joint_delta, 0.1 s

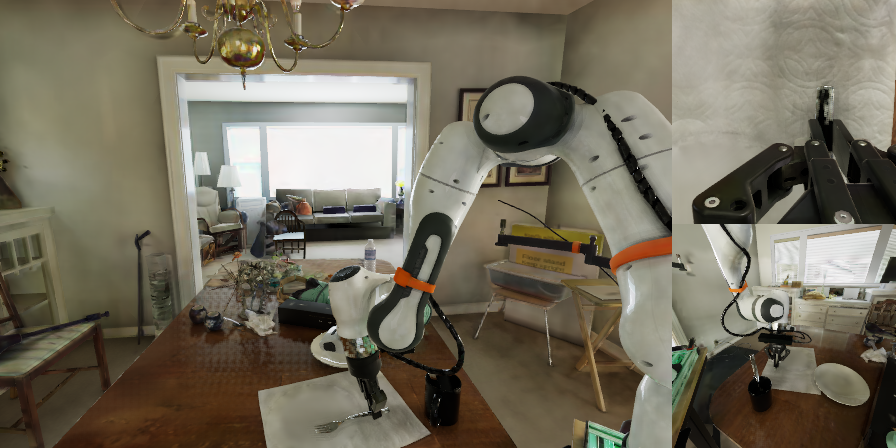R joints -25 30 20 -132 -40 148 -28, 464 -37 45, -14 -17 -98, -84 54 3, 14. Camera 127 535 605, 61 -77 -18, -79 -62 0

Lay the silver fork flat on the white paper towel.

R521514476482463546536486
